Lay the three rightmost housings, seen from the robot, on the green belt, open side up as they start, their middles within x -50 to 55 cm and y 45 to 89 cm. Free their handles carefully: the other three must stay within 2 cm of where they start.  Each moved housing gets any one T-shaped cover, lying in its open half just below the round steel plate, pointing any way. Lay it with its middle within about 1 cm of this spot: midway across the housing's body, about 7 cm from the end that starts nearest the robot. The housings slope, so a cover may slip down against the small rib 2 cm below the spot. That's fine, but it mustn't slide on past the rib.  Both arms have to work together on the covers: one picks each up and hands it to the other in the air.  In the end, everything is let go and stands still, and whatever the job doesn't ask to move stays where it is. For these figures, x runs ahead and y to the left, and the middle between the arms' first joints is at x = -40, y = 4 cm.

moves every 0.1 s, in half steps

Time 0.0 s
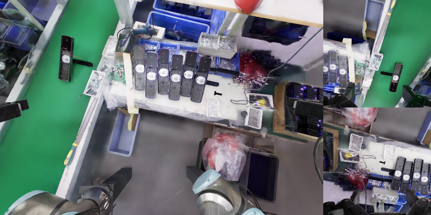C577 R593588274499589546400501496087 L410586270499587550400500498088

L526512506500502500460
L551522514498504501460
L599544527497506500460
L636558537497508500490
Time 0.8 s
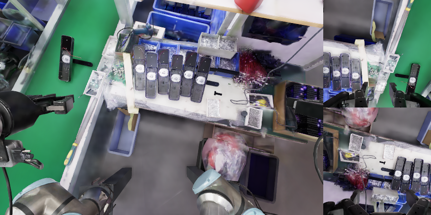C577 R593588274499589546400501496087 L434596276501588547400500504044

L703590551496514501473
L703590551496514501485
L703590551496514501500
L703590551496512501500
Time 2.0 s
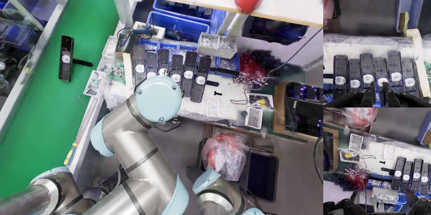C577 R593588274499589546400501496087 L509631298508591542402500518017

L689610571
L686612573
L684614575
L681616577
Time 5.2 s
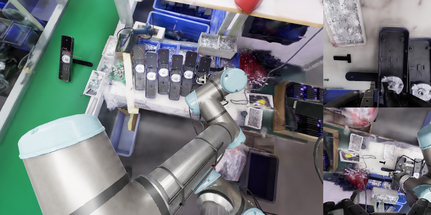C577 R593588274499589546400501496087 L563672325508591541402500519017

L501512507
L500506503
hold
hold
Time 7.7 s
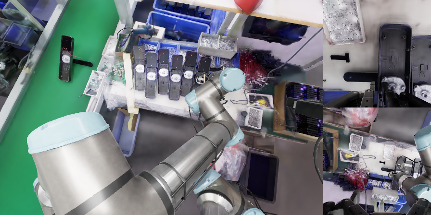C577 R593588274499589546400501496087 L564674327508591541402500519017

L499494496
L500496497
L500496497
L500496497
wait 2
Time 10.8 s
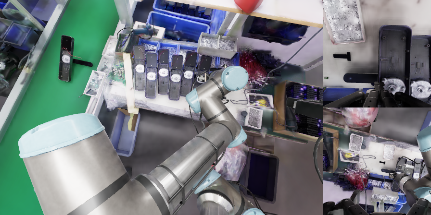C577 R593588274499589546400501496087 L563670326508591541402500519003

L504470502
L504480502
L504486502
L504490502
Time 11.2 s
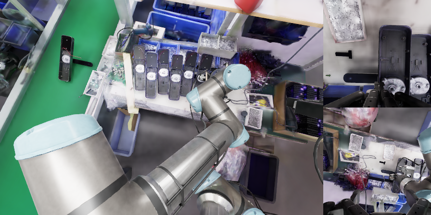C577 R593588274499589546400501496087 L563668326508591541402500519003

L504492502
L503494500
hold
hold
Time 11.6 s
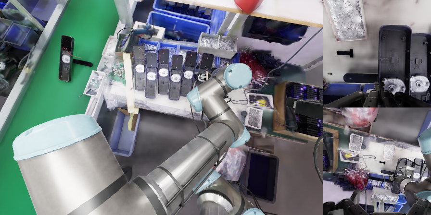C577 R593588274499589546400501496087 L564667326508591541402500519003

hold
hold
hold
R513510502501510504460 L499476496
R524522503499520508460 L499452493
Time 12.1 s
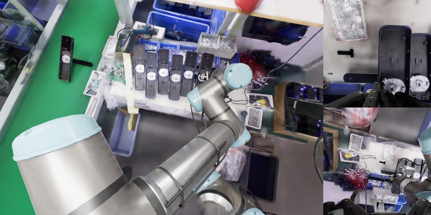C577 R593588274499589546400501496087 L564666326508591541402500519003

R542538506500534516460 L483408483500496500497
R557550509501546520490 L468372475500494500497
R567560511501554523460 L417382461500484500497
R573564512501558526469 L371406450500476500497
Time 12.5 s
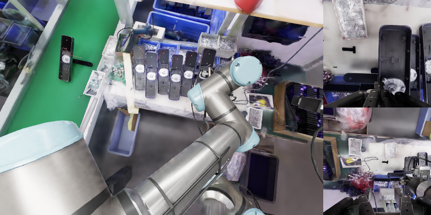C577 R599593275500588547401493514048 L560653323507591541401501516003

R576566512501560526484 L329440441500468500497
R576568512501560526485 L301468438500464500497
R577568511501560526490 L287482437500460500497
R577568511499562527500 L280492435501458502497
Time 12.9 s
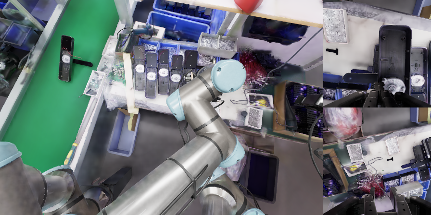C577 R607600276502588547408484535032 L541647317502591542400501504003

R577568511499562527500 L277496435501458502497
R577568511499562527500 L276498433501458502497
R577570511501562526500 L274498435500458500497
R577570511501562526500 L274500435498458501497
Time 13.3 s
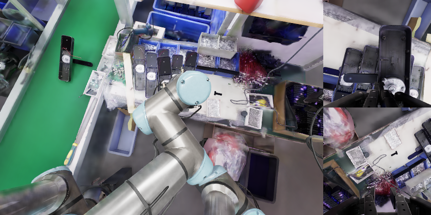C577 R617609278505589546424473560032 L512646308494591542401501485003

R577570511502562527500 L274500437498458501497
R577570511502562527500 L272500441498456501497
R577568511502562527500 L272500447500454500497
R576568512500562528500 L271502453500454500497
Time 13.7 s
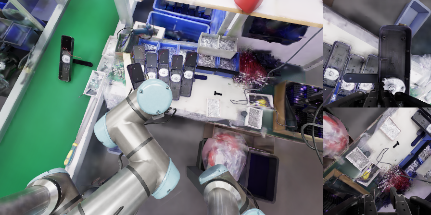C577 R626617279506589545446465577032 L485646301487591540406501467003

R576568512499562527500 L269502460500452500497
R576568509499562527500 L269504465500452500497
R576570509499562527500 L267504472498450501497
R576570509501562526500 L268504479498448501497
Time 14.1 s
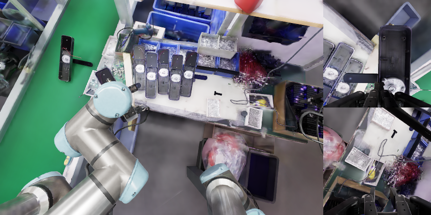C577 R635625280507590543471461587032 L457645297479591536414501449003

R577570511501562526500 L266506486498448501497
R577570511501562526500 L266506494498446501497
R579580528501560526500 L266506499498446501497
R580588545498558525500 L266506502498446501497
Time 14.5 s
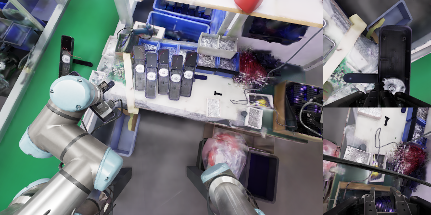C577 R645634282508591541499459591032 L429646297472591530428501431003

R571596574497546521500 L267506504500444500497
R563600599494534515500 L265506505500444500497
R551602619493522511500 L268504508500444500497
R543602634492512506500 L268506508500444500497
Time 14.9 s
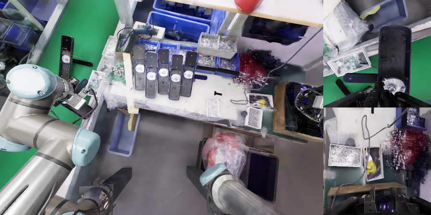C577 R653646293508592538517461591032 L401646297465591523446500416003

R538600641493506504500 L268506508500444500497
R535598646491504502500 L268506508500444500497
R539590648487502503500 L281528507500450500497
R544584651480502504500 L294548507498454501497
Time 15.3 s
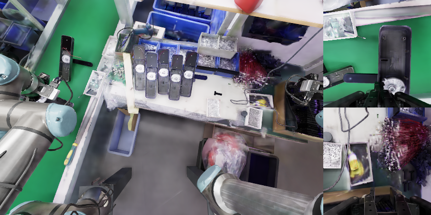C577 R657656308507594535519465592032 L377647299462591516464501407003

R551570653471500506500 L338586506498466501497
R558560655464500507500 L377616507498476501497
R573552648460500508500 L417628505500486500497
R585546643457500508500 L444632503500492500497
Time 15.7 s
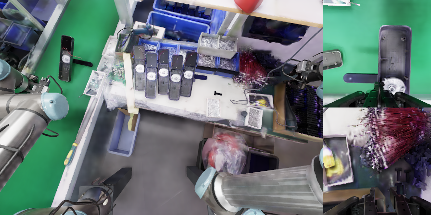C577 R665665328504598521520479596032 L358659300459591510477501403003

R607546619460500508500 L466620500
R625544598464500507500 L480604498
R627542573471500506500 L489574496
R626540553475500505500 L495548497
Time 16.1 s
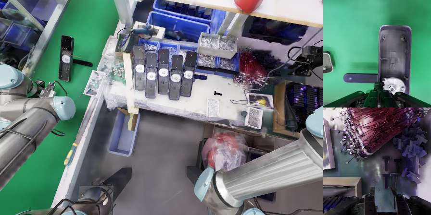C577 R679670341501600506521494598032 L355671300459591510478501402003

R592530532484500503500 L496528495
R562520518490500503500 L497516497
R535512507 L497510497
R518506503 L497508497
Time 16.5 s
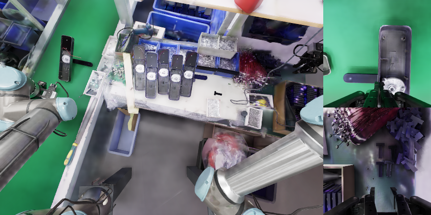C577 R688673344500600500521500598032 L354673300459591510478501402003

R508504501 L497506497
R506502500 L499504498
hold
hold
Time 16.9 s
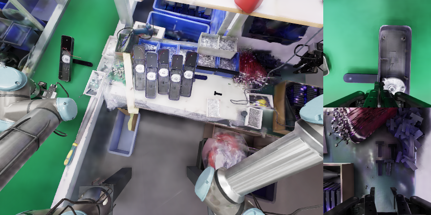C577 R689673345499600500521500598032 L354674300459591509478500402003

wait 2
L500500500
L500502500
L500504500
L500506500
L500508500
L500510500
L500510500
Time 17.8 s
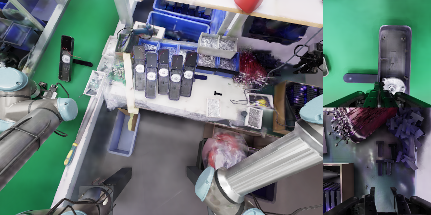C577 R689673344499600500521500598032 L354674300459591509479500402003

L500510500
L500508500
L500508500
L500508500
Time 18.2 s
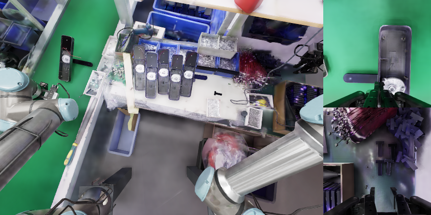C577 R689673344500600500521500598032 L354676300459591509479500402003

L500508500
L500510500
L500510500
L500510500
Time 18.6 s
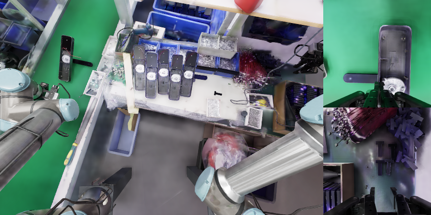C577 R689673344500600500521500598032 L354677300459591509478500402003

L501510502
L502510499
L500500500
hold
hold
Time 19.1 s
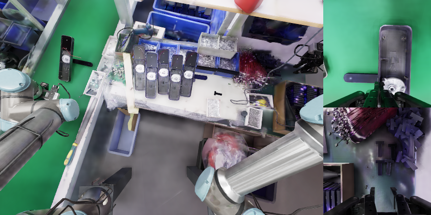C577 R689673344500600500521500598032 L354677300459591510479501402003

L501498502
hold
L501498502500500500514
L501498502500500500514
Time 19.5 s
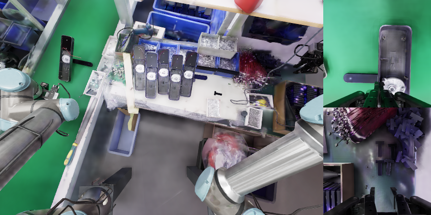C577 R689673344500600500521500598032 L354677300459591509479500402003

L501498502501500502514
L501498502501500502514
L512474498501500502510
L523450496
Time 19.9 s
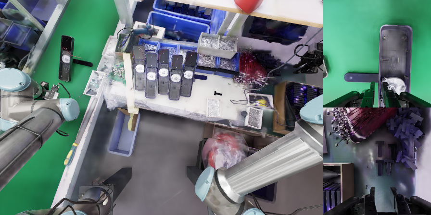C577 R689673344500600500521500598032 L354676300459591510479501402017

L551408499
L574374500
L601348511
L622336517502502499500
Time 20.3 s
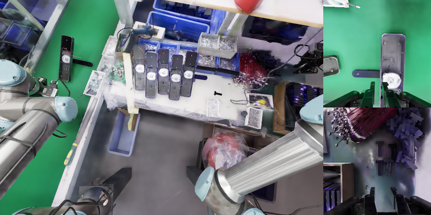C577 R689673344500600500521500598032 L361665300459591510479500402017

L649350515500512500500
L672366511500522500500
L694404503500536500500
L709436496500546500500
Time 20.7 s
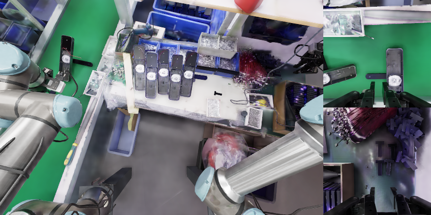C577 R689673344500600500521500598032 L382646303460591513471501404017

L719462490500554500500
L724482483500558500500
L727492480498562501500
L727498480498564501500
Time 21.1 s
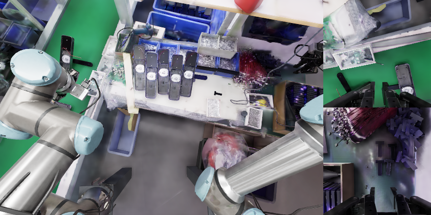C577 R689673344500600500521500598032 L409643302464591522449501414017

L729500479498564501500
L729502479498564501500
L730502481500564500500
L730502481499566498500
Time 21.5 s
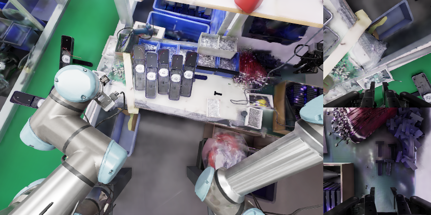C577 R689673344500600500521500598032 L437643300471590531428500431017

L732502479499566498500
L732500479499566498500
L731504485498564501500
L733504491498564501500
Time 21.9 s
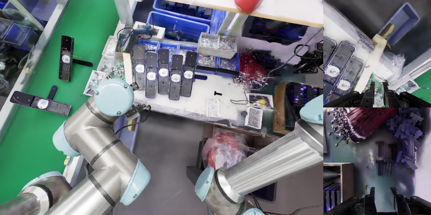C577 R689673344500600500521500598032 L461643298479591537414500450017

L732510505498560501500
L731516519500558500500
L727524539500554500500
L724530554500552500500
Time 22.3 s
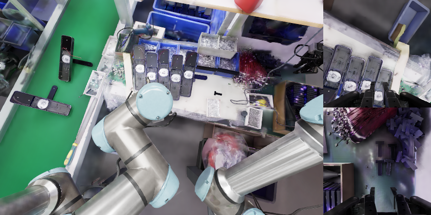C577 R689673344500600500521500598032 L492644300490591541403500475017

L715538574500548500500
L708544588500544500500
L702550602500540500500
L697554608500536500500
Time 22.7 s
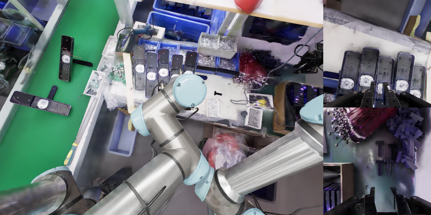C577 R689673344500600500521500598032 L517649310497591542400500494017

L685566613500532500500
L676580615500528500500
L643586601500522500500
L612590586500514500500
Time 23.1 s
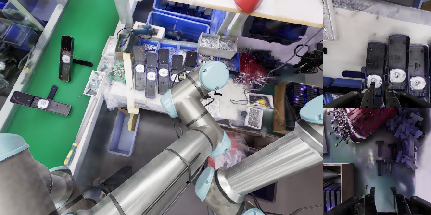C577 R689673344500600500521500598032 L537656322502591542400500505017

L573568559500508500500
L544548536
L522528520
L509516511
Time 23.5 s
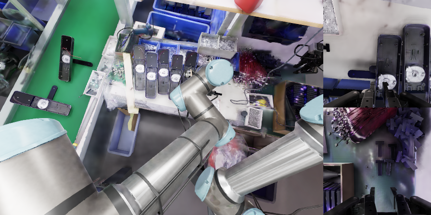C577 R689673344500600500521500598032 L545663328504591542400500509017

L505508506
L501504504
hold
hold
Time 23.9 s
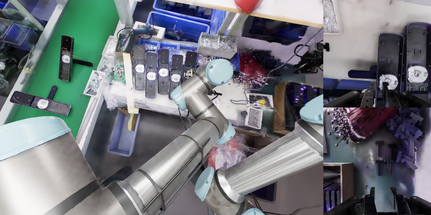C577 R689673344500600500521500598032 L546664329504591542400500509017

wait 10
L505520512500504500500
L509540526500508500500
L510554533500508500500
L511564538500508500500
L507550530
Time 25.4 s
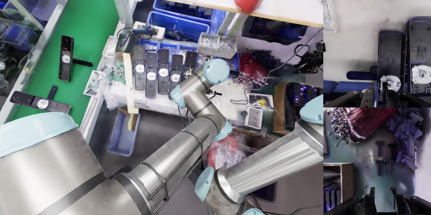C577 R689673344500600500521500598032 L547669332505591542401500511017

L505536522
L503522513
L501512507
L501506504
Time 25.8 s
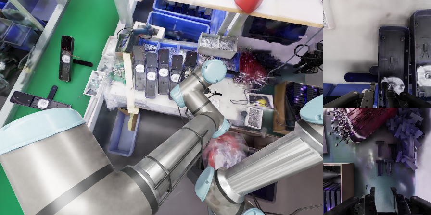C577 R689673344500600500521500598032 L547673334505591542401500513017

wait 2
L500496497
L500496497
L500496497
L500496497
L500496497
hold
